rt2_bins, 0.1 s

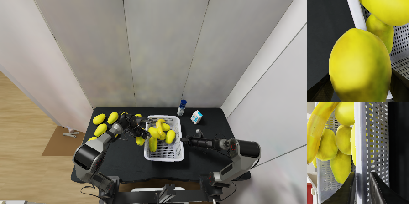R 260 -166 104, 38 77 -52, -3 -55 -83, 14. L 257 124 170, 1 -24 -97, -31 -93 22, 66. Camera -125 70 977, 64 -3 -76, -2 -100 3

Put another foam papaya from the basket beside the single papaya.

0 128 128 128 128 128 128 241 131 138 123 132 126 128 139
